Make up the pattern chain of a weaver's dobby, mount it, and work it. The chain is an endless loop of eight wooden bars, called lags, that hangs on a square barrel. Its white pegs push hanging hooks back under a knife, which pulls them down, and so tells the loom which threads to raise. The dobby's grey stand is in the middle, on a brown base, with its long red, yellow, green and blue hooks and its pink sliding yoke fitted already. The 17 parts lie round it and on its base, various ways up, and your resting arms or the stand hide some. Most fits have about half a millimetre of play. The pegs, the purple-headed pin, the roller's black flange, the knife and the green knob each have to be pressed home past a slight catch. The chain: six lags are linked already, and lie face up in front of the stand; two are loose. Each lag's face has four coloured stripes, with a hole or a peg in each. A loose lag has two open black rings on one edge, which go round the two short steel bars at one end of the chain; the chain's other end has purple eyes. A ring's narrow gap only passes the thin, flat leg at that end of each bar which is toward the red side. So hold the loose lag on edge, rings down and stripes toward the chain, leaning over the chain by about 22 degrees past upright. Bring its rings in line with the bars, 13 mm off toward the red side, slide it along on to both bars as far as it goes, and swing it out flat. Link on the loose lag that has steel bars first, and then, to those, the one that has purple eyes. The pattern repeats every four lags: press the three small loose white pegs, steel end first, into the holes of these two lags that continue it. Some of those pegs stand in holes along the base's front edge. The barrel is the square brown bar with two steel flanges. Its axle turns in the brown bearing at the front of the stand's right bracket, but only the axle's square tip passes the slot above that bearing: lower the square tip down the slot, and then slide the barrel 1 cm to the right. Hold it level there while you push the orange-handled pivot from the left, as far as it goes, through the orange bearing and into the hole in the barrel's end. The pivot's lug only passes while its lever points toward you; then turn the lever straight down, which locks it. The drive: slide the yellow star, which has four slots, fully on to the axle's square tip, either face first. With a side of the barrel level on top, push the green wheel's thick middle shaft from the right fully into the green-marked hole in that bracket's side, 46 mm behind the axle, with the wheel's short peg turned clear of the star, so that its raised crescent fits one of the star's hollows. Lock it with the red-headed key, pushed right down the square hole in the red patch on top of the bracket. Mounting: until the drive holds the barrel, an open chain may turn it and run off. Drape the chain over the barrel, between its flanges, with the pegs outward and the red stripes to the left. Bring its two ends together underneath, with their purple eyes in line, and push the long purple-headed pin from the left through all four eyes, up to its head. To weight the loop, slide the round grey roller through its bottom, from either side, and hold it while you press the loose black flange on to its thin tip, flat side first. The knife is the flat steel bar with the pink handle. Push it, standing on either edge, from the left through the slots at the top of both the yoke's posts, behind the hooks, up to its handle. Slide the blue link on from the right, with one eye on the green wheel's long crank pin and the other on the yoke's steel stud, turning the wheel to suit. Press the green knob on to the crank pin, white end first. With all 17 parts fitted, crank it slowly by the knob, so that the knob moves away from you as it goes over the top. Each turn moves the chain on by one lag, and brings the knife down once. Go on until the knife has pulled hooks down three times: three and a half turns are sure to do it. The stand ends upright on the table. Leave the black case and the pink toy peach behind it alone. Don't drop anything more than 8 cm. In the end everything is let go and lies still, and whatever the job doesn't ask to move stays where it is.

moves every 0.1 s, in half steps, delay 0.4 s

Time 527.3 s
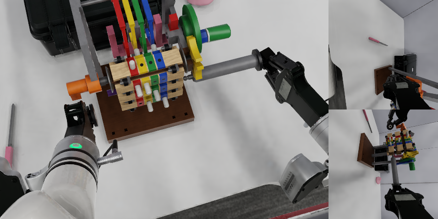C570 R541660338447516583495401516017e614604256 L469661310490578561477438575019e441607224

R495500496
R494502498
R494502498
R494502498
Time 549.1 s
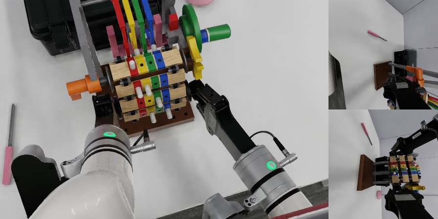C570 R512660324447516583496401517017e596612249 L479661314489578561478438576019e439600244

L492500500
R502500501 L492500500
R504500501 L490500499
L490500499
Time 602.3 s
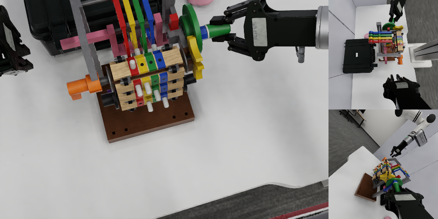C570 R518640338409537519482423562020e619594278 L452634321515599507529502404018e434570267

R499494504
R496494505
R496492505
R496492505
R496492505
R497494503
R498494506
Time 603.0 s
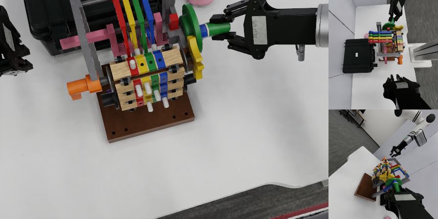C570 R518640338409537519482424562020e619594278 L452634321515599507529502404018e434570267

R498494506
R496492507
R496492507
R496492507
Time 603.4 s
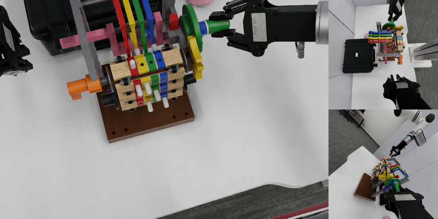C570 R518639339409537519482424562020e619593279 L452634321515599507529502404018e434570267

R498494508
R498494508
R496494507
R495494509
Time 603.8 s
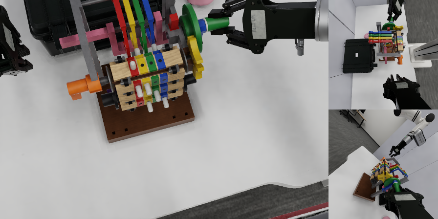C570 R518638340409537519482424562020e618593280 L452634321515599507529502404018e434570267

R498494508
R496496507
R496496507
R495496509
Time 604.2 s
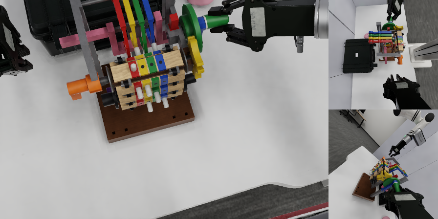C570 R517638341409537519482424562020e618593280 L452634321515599507529502404018e434570267

R496498507
R496498507
R496498505
R496500507
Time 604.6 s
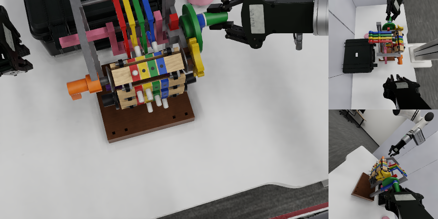C570 R517638342409537519482424562020e617593281 L452634321515599507529502404018e434570267

R496500507
R496500507
R498500506
R498502506
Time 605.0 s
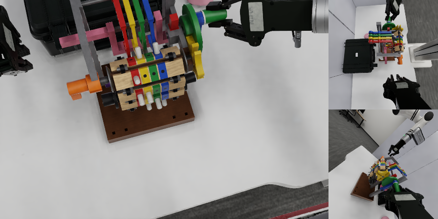C570 R517638343409537519482424562020e617593282 L452634321515599507529502404018e434570267

R498502508
R498504508
R498504508
R496502505
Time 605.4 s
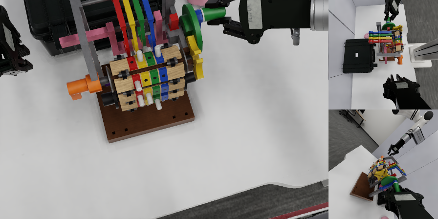C570 R516638344409537519482424562020e616593283 L452634321515599507529502404018e434570267

R496504505
R496504505
R496504505
R497504503
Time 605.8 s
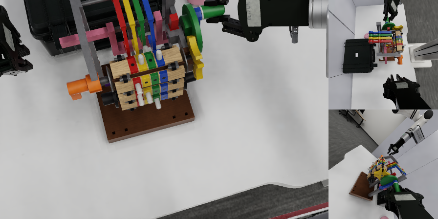C570 R516639345409536519483423562020e615593284 L452634321515599507529502404018e434570267

R497504503
R497504503
R497504503
R497504503
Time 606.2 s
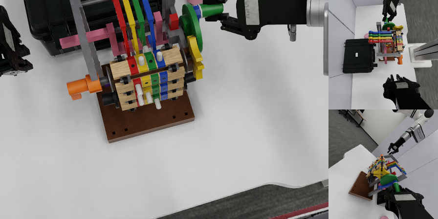C570 R516639346409537520483423562020e614593284 L452634321515599507529502404018e434570267

R497504503
R497504503
R498504501
R499504502
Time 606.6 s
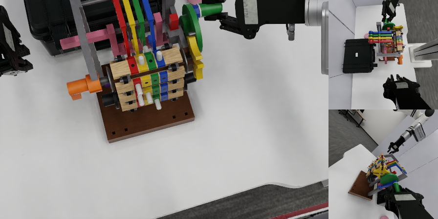C570 R516640347409537520483423562020e613593285 L452634321515599507529502404018e434570267

R499506502
R497506503
R497506503
R498506501
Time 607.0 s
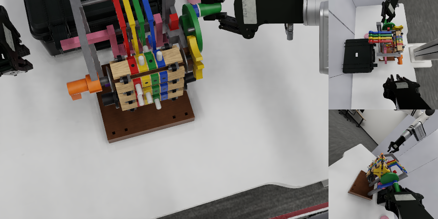C570 R515641348409537519482423562020e612594285 L452634321515599507529502404018e434570267

R499506502
R499506502
R498506501
R498506501
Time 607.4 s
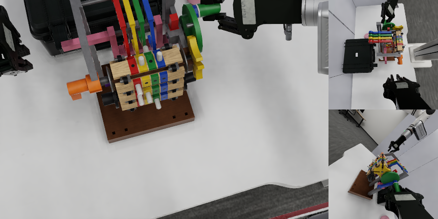C570 R515642348409537519482423562020e611594286 L452634321515599507529502404018e434570267

R500506500
R500506500
R500506500
R498506499
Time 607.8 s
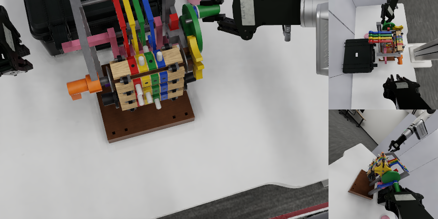C570 R515644348409536519482423562020e610594286 L452634321515599507529502404018e434570267

R498506499
R500508500
R501508498
R501508498
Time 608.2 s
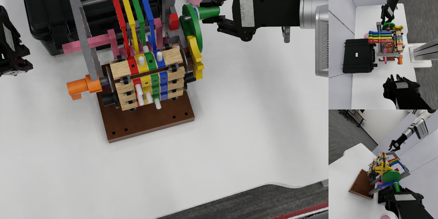C570 R515645348409536519483423562020e609595286 L452634321515599507529502404018e434570267

R501508498
R501508498
R501508496
R501510496
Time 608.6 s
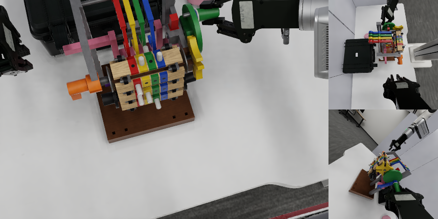C570 R515645348409536519483423562020e608595286 L452634321515599507529502404018e434570267

R502512494
R502510494
R502510494
R501508496
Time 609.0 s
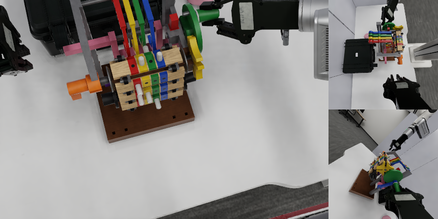C570 R515646348409536519483423562020e608596286 L452634321515599507529502404018e434570267

R501508496
R501506496
R501506496
R501506496
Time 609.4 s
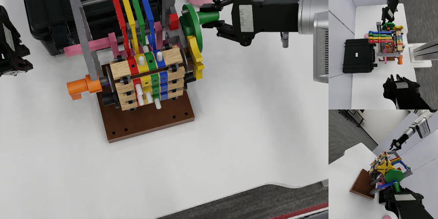C570 R515647348409536520483423562020e608596285 L452634321515599507529502404018e434570267

R501506498
R501506498
R501504498
R501504498
R501504498
R502508492
R503512488
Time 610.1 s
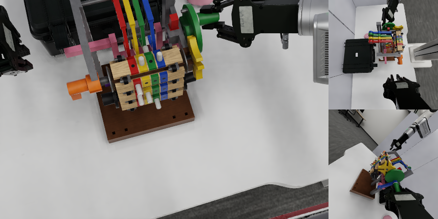C570 R515647347409536520483423562020e608596285 L452634321515599507529502404018e434570267

R504516485
R505514483
R505510481
R505508481
R505506481
R505502481
